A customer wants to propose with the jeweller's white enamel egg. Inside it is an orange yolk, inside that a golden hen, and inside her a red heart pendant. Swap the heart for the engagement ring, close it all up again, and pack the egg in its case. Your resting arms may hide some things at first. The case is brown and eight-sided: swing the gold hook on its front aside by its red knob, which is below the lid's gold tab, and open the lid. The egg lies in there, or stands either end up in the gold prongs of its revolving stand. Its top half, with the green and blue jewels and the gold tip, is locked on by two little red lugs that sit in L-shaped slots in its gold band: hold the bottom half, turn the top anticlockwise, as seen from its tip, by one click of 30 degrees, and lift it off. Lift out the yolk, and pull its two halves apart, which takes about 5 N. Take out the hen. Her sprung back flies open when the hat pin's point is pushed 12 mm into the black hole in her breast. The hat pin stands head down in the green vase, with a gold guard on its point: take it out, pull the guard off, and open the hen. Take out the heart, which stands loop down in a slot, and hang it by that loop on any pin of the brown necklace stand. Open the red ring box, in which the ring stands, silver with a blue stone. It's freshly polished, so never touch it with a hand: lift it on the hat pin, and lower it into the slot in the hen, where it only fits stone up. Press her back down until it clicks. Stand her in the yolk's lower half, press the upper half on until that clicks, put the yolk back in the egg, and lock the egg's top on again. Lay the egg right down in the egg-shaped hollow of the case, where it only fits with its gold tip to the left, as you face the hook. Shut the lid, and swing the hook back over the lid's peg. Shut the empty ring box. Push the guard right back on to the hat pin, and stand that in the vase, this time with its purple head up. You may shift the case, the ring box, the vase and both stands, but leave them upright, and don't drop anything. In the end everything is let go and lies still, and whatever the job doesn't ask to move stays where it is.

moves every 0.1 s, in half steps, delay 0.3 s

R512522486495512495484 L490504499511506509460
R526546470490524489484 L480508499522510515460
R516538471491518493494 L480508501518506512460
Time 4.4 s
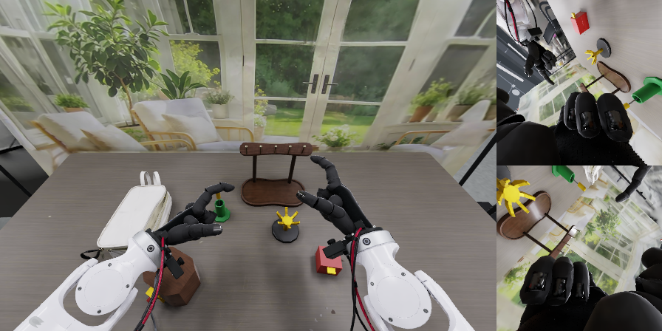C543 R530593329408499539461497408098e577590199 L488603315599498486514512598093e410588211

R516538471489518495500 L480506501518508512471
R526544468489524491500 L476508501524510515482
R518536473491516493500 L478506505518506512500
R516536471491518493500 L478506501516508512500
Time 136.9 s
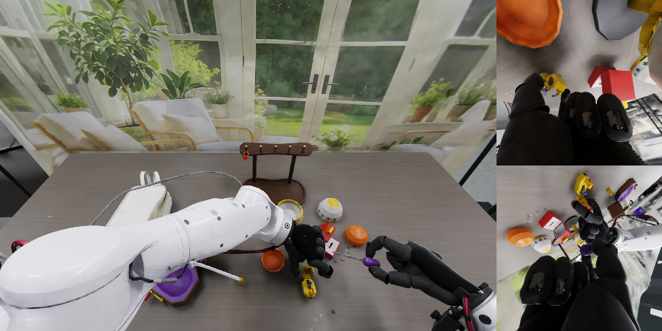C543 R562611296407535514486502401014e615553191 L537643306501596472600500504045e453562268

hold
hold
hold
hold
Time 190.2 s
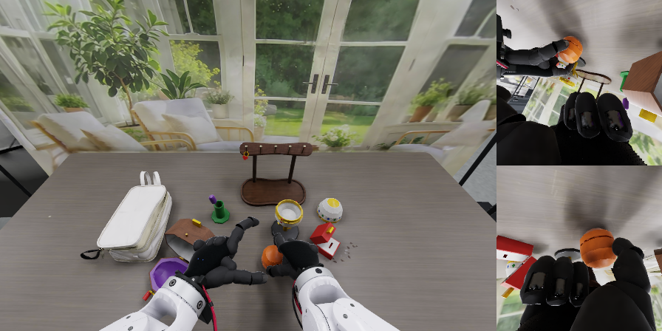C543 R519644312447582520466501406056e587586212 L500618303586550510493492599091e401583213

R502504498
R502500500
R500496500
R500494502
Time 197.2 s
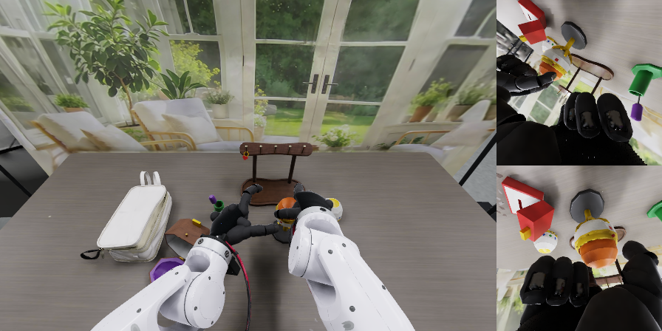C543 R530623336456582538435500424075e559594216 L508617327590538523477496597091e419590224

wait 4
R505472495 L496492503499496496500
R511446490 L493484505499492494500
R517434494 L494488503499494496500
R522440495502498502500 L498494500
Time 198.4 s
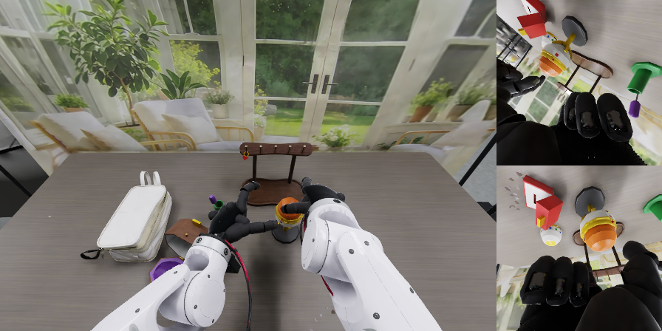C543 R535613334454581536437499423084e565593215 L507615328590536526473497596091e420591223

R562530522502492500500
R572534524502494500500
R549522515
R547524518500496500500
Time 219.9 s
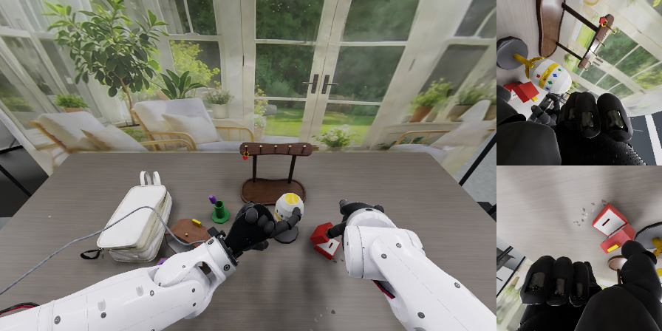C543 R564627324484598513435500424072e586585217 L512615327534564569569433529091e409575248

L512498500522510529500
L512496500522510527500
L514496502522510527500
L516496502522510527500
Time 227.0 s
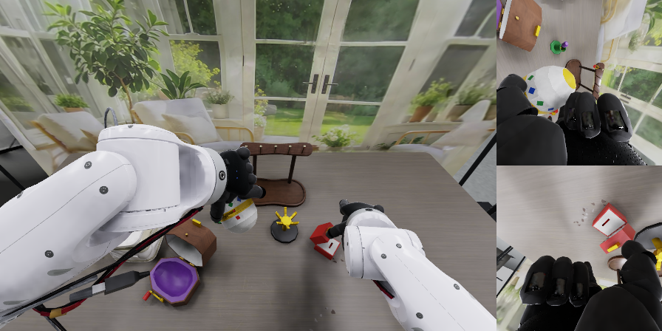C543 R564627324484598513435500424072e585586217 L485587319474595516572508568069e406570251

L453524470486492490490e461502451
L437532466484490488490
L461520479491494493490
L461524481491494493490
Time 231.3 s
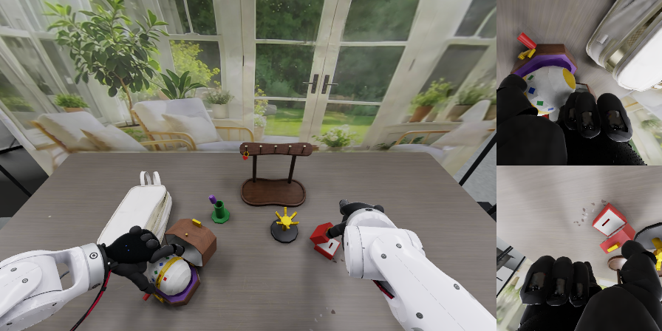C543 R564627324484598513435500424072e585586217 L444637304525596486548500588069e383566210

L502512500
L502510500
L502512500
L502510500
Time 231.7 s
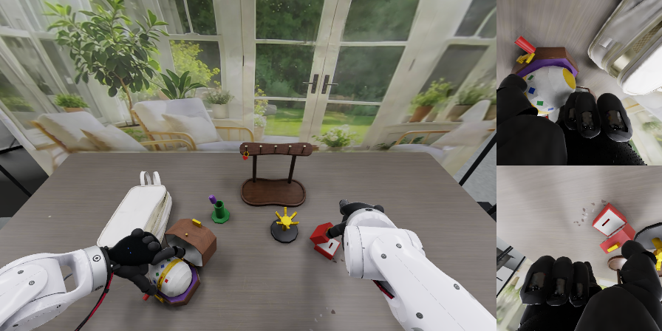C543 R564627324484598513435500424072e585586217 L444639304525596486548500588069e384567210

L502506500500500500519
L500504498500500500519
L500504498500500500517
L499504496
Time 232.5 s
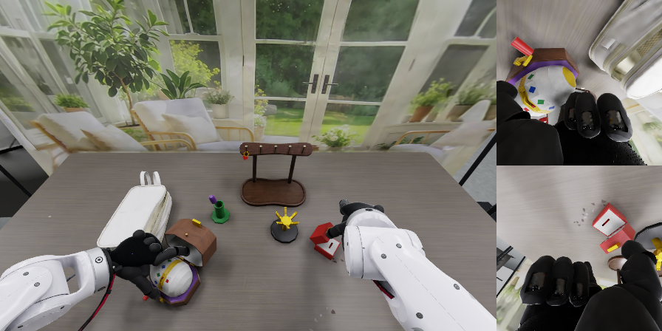C543 R564627324484598513435500424072e585586217 L444641304525596487548499588084e385568210

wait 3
R484500502 L497474494
R468500502 L494448489
R460514504 L494428487501498510500
R464528505 L498426484503498518500
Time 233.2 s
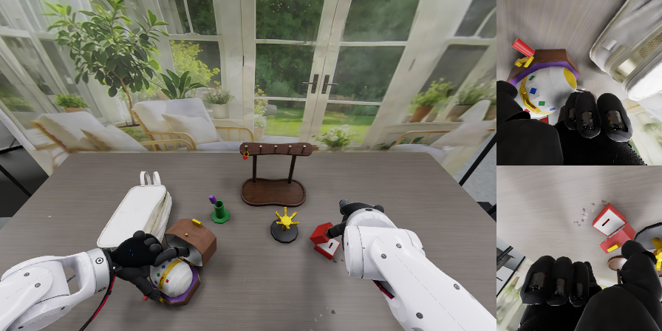C543 R563627324485598513435500424072e584586217 L444640304525596486548500588084e384566210

R480522503 L505448489502500512500
R492508501 L509448495502500516500
L510438499501498524500
L518428501505500520500
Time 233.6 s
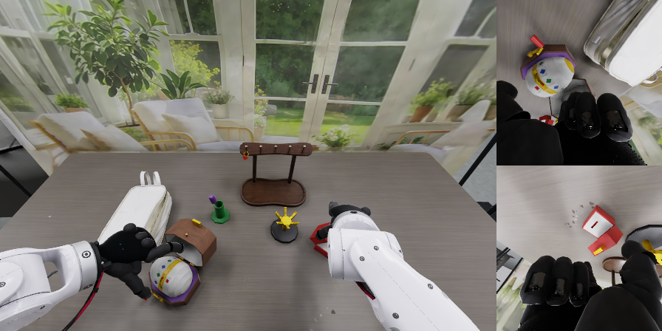C543 R556631324484598513435499424072e581588218 L443627301518598487547503588084e379560209

L525432519505500522500
Re489506495 L529436530504500528500
Re489506493 L533446532507502519500
L536460541507502519500
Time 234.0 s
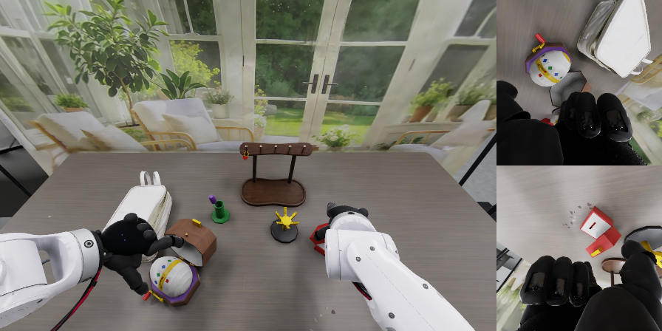C543 R556631324484598513435500424072e580588218 L444617301500599487543512590084e379559212

L536472554504502526500
L539472551503502520500
L536488556503504522500
L532502558504504526500
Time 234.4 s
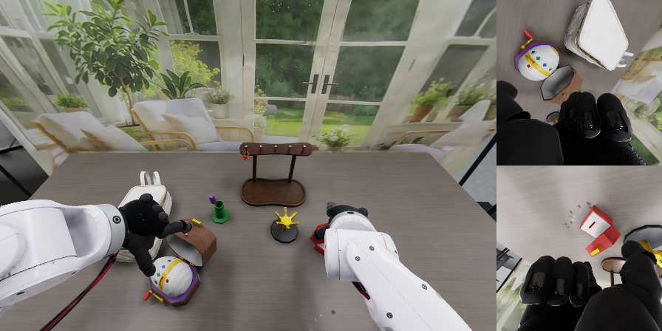C543 R556630324484598513435500424072e579589218 L450609309482598489541517590084e387567223

L531506546501504520500
L522518529501504518500
L513530518501504520500
L512534510499504518500
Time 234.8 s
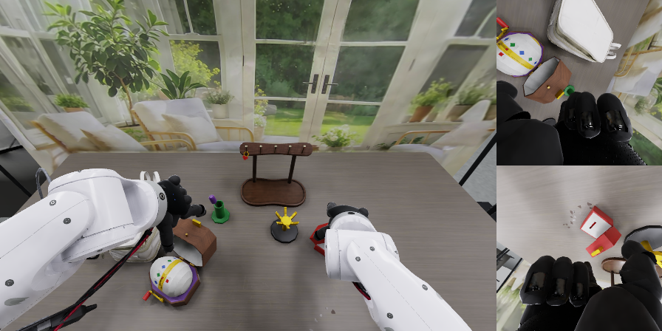C543 R556631324484598513435500424072e579589218 L456608319467594491539522589084e397573237

L507522507498502512500
L503518504
L500516500
L499518496
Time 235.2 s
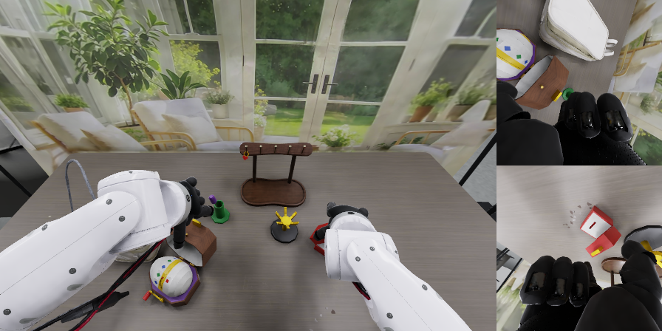C543 R556631324484598513435500424072e579589218 L457614322456589492538527589084e403574241

L499518496
L497518496
L497518496500502502500
L497514496
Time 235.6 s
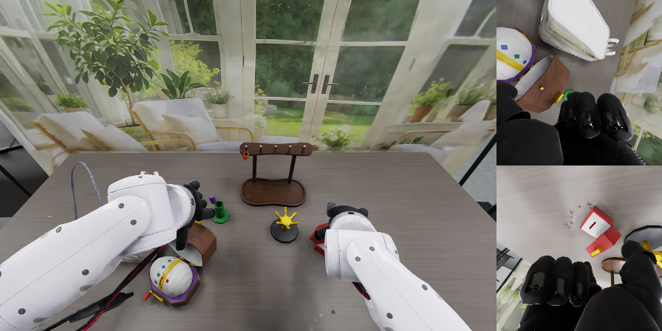C543 R556631324484598513435500424072e579589218 L458616323455589492538527589084e403575242

L499510496
L498504498
hold
hold
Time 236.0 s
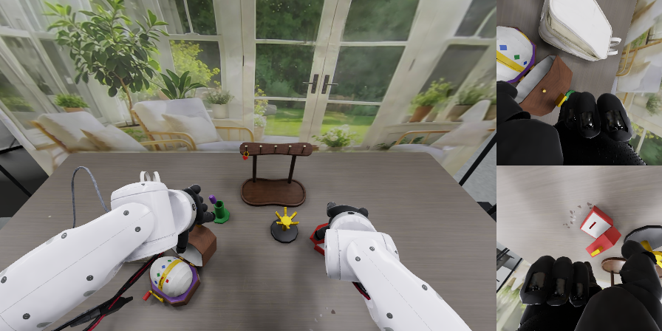C543 R556631324484598513435500424072e579589218 L457619322454589493538527588084e403575241

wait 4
R496516503 L499502496
R495532505 L497504494
R494540503 L490494485500504500500
R494536501 L484484476500506500500
R496522501498498500495 L475470467500514500500
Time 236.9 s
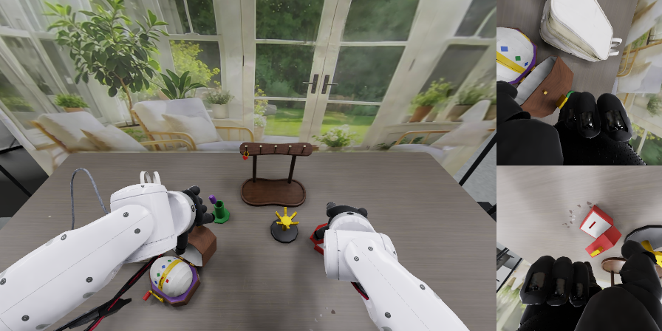C543 R556633325484598514435500424072e578589218 L457620321454589493538527588084e402575240

R496510499498498500495 L468462462500522500500
R498502500500500500495 L462466457500524500500
R500500502500500500495 L459472453502522500500
R500500502500500500495 L459482449500522502500
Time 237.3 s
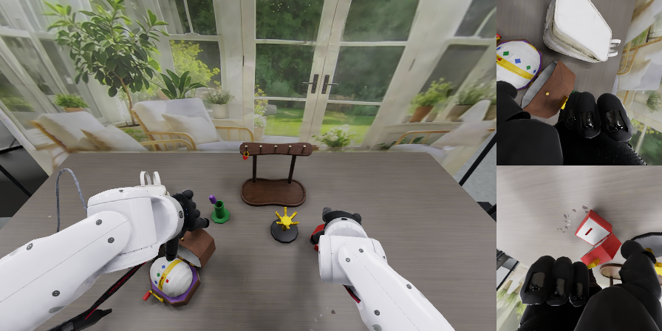C543 R555638325484598513435499424069e577590218 L453615315454589497547527584084e394570235

R500500502500500500495 L458490445500524502500
R500500502502500500495 L458502445500524502500
R500500500502500500495 L456510446500524502500
R500502498500500500495 L458522447498524502500
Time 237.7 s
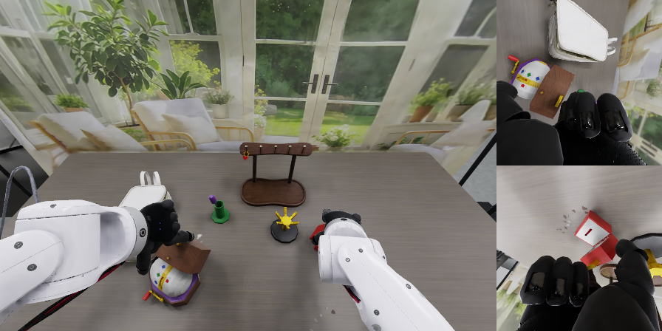C543 R555638325484598513435499424060e576590218 L445611306455589505560526575084e382559226

R500502498500500500495 L459530449499524504500
R500500500500500500495 L463540455499522504500
R500500500500500500495 L468546458498522502500
R505504495510500513495 L475542467498516500500
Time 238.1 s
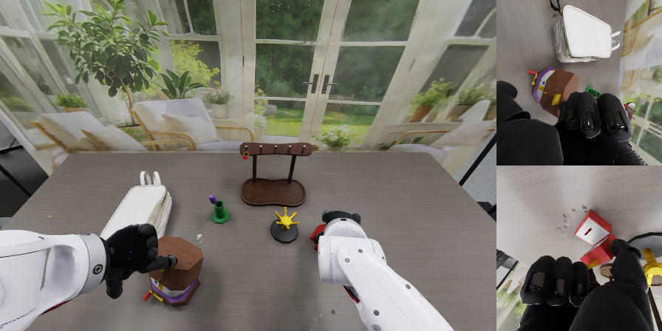C543 R555638325484598513436500424052e577590217 L438614296457589514572526564084e373543217

R511506490520500525495 L478536475496508503500
R520512485524502527507 L490520487
R522514483524502527500 L495508497
R518518483522502529500 L495506497
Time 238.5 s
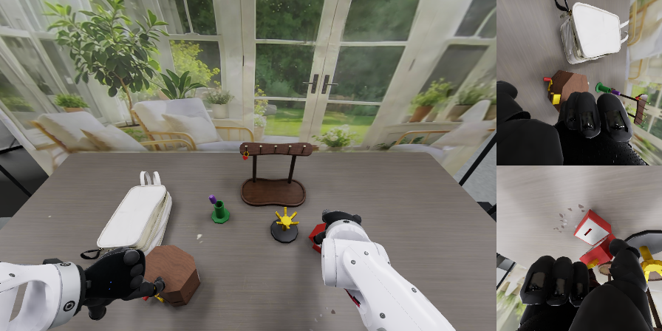C543 R555638325475595520436499423052e577590213 L433621290458589518579526555084e371534214

R518518485522502529500 L497506496
R516520486522502529500 L497506496
R516524486522502529500 L495506497
R514526488522504527500 L495506497
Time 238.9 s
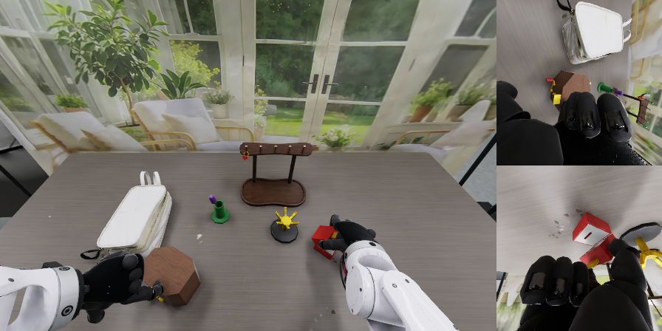C543 R557640323456582536436500423052e575591201 L433622290458589518580526555084e371534214

R513526490517504524500 L497506496
R511524490510502517500 L497506496
R511526490510502517500 L495506497
R509526491513502520500 L495506497
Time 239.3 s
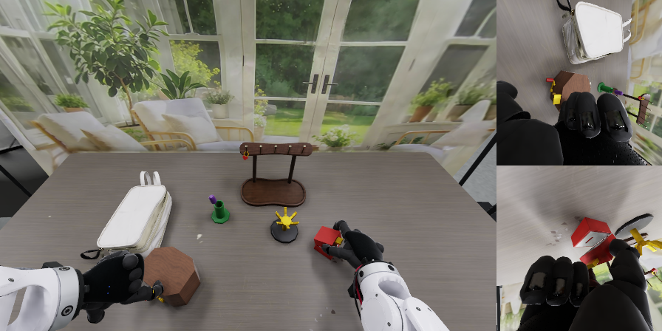C543 R559642322441564549436501423052e572591195 L433622290458589518580526555084e371534214

R507528491513502518500 L497506496
R505522493505502509500 L497506496
R503514495 L495506497
R502506498498500500526 L495506497
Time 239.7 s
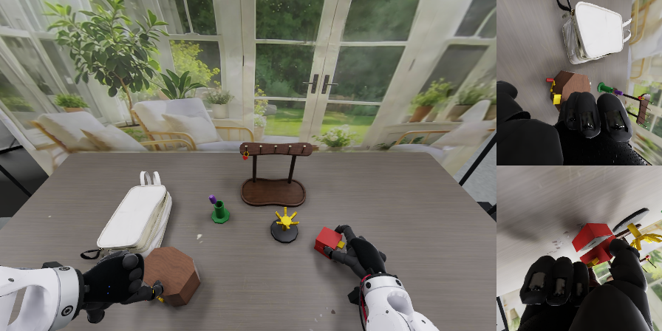C543 R560645322434551556436501423052e570592194 L433622290458589518580526555084e371534214

R502506498498500500526 L497506496
R502502498498500500514 L497506496
L495506497
L495506497
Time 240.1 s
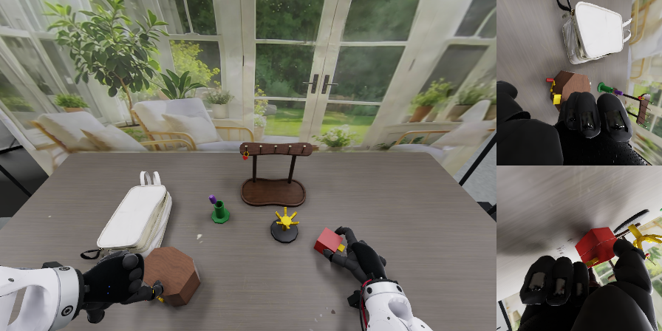C543 R560647321434550556436500424071e569592194 L433622290458589518580526555084e371534214

L497506496
L497506496
L495506497
L495506497
L497506496
L497506496
L495506497
L495506497
L497506496
L497506496
L495506497
L495506497
L497506496
L497506496
R511484490 L503492508499506496500
R524470483 L511478519501514490500
R529464478 L522480543502520486495
R525468478 L527492563504522485495
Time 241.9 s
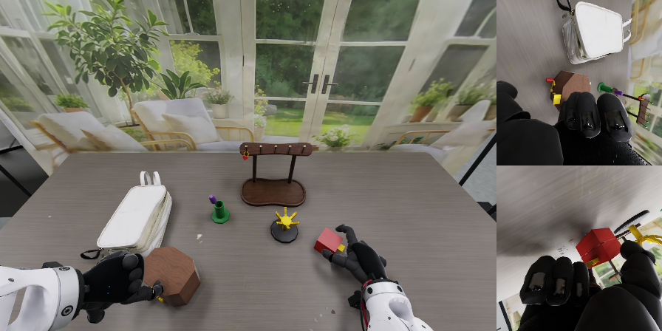C543 R561646320433550555436499424072e570591193 L434621290459589518581526553084e371535215

R518476483 L526498559504516487495
R522474483 L526500559504518485495
R525468480 L533502564503526481495
R520476485 L519502550502516488495
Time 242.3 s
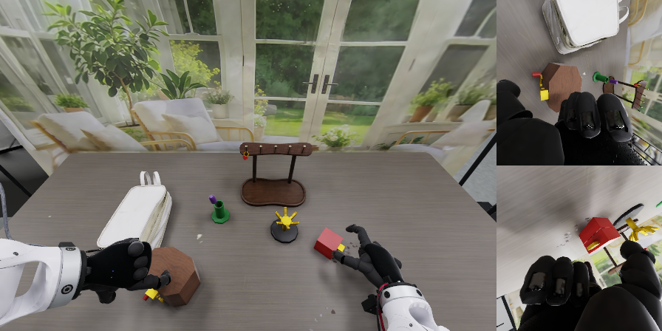C543 R566640316434550555435499424072e573589187 L439620299472593525590517541080e372541217

R507490493 L511504537502518488495
L512508531502528486495
L496514515502530484495
L481514497504532485495
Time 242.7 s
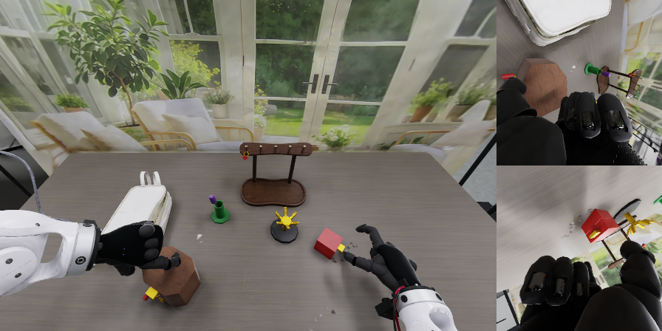C543 R569635314434550555435499424072e575587184 L444620307487595530597506525071e376550221

L463522469503528490495
L457522454503524492495
L457522452503520495495
L461528449504518499495
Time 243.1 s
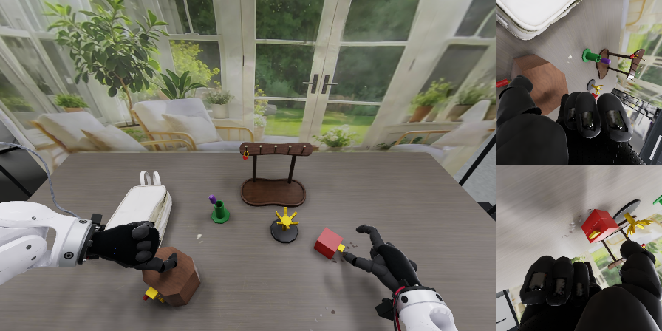C543 R569635314434550555435499424072e575587184 L442622306505594533600494502062e377551224

L464530443504518499495
L468528448502516500495
L477538455506514501495
L486544460510514503495
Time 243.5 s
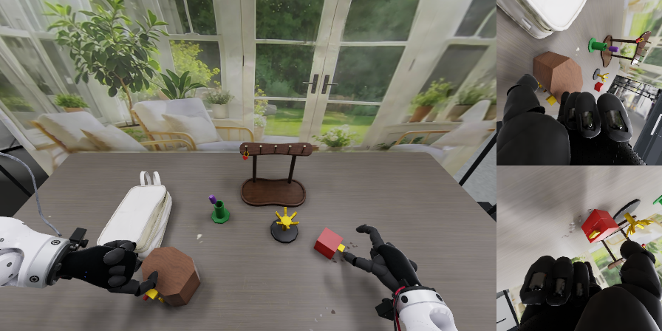C543 R569635314434550555435499424072e575587184 L435626296513592536599491487053e375548221

L491540463505510503495
L496552468501506508495
L500560472503504510495
L500568474502504512495
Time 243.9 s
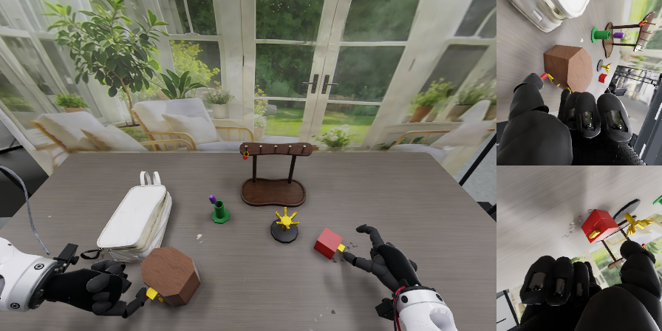C543 R569635314434550555435499424072e575587184 L433630291518589542597491478044e374546219

L498576474500504512495
L499582476497502510495
L499586476497502510495
L499592476497502510495
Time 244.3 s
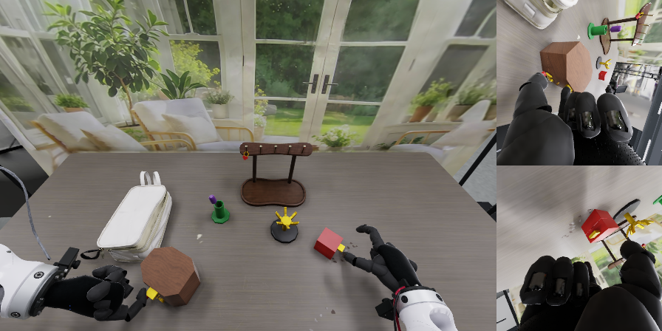C543 R569635314434550555435499424072e575587184 L435630290518586547596494474035e374546218

L499596478497502510495
L497600480497502510495
L496600482495500511495
L494598483493500511500
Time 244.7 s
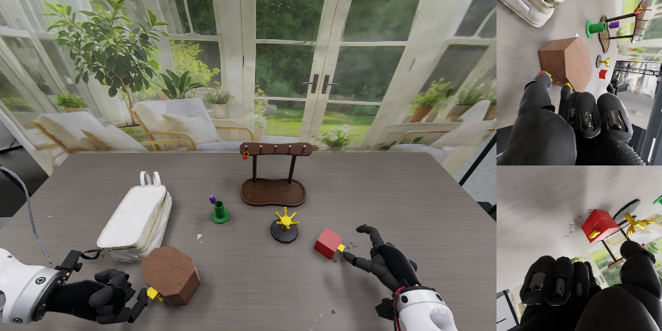C543 R569635314434550555435499424072e575587184 L437630289518585550596495473026e374545218

L500500500500500500500
L500500500500500500500
L502508500
L502506500
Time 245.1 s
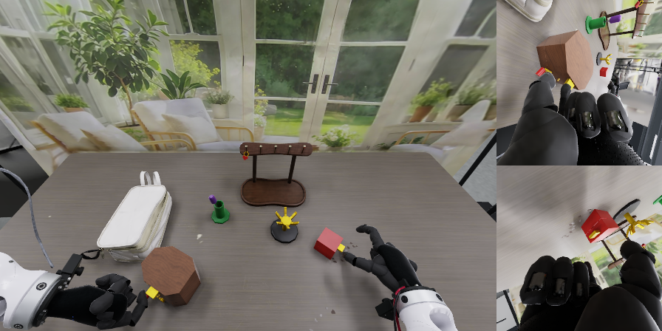C543 R569635314434550555435499424072e575587184 L437630288519584550596496471020e374545218

hold
hold
L489502495
L476502489
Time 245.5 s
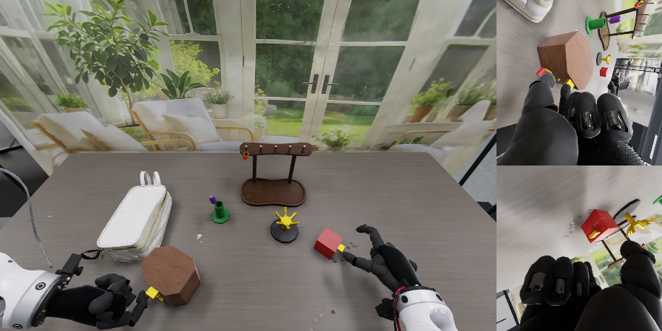C543 R569635314434550555435499424072e575587184 L437631288519584550596496471020e373545218

L472514488
L476526489497498505500
L489534491497498505500
L497534496497498505500
L506532499
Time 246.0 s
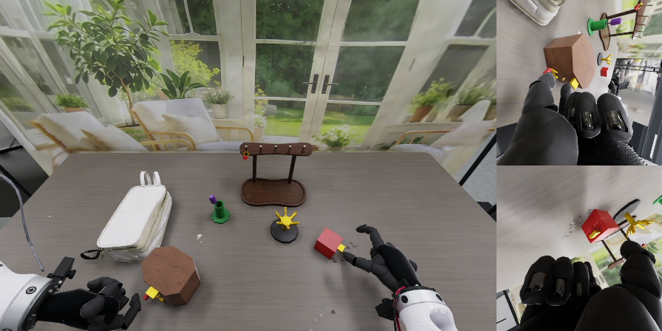C543 R569635314434550555435499424072e575587184 L433633286518585550596497471020e373545217

L510526503498498502500
L511520507
L507510505
L507508505500500502500
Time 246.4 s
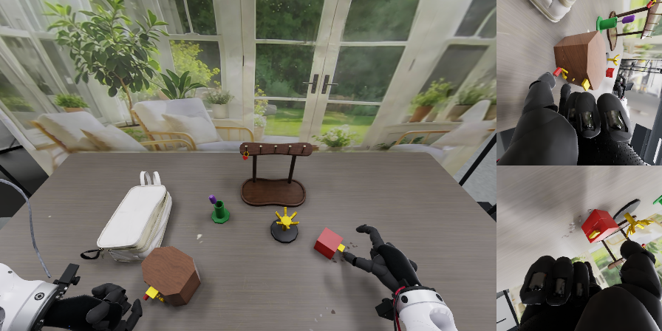C543 R569635314434550555435499424072e575587184 L433639286516586549596498472020e374548218

L507510505
L511512505498500502500
L509512505
L509510505
